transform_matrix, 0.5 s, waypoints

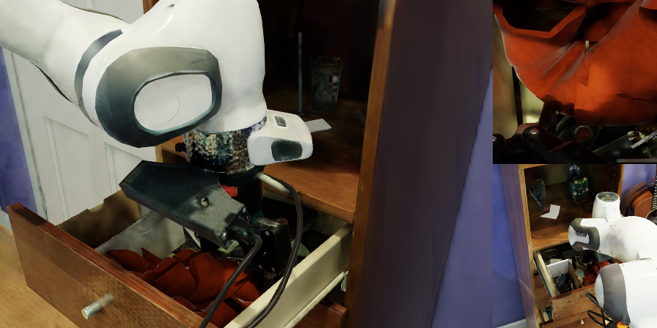R 515 -80 -87, 8 1 -100, -10 100 0, 88. Camera 183 -435 306, 63 64 -45, 71 -70 0
matrix: -0.992 -0.096 0.082 0.515 -0.096 0.995 0.009 -0.080 -0.082 0.001 -0.997 -0.087; gripper: 0.088

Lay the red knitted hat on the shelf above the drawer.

matrix: -0.991 -0.100 0.085 0.511 -0.100 0.995 0.009 -0.080 -0.085 0.000 -0.996 -0.090; gripper: 0.025
